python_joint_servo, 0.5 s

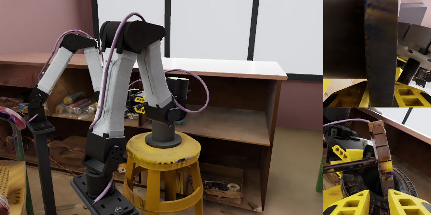R joints 14 105 33 64 -52 -30, 354 -91 193, 40 91 -9, 86 -34 39, 21. L joints -26 125 44 76 50 -87, 350 2 155, 24 -97 -4, 1 -4 100, 20. Camera -211 -828 453, 58 76 -29, 80 -60 0
right.servo_j([0.236, 1.840, 0.579, 1.109, -0.915, -0.529])
right.gripper.move(0.021)
left.servo_j([-0.446, 2.174, 0.774, 1.335, 0.879, -1.522])
left.gripper.move(0.020)

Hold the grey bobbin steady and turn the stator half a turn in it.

right.servo_j([0.253, 1.829, 0.593, 1.132, -0.912, -0.511])
right.gripper.move(0.000)
left.servo_j([-0.449, 2.173, 0.781, 1.320, 0.859, -1.537])
left.gripper.move(0.000)
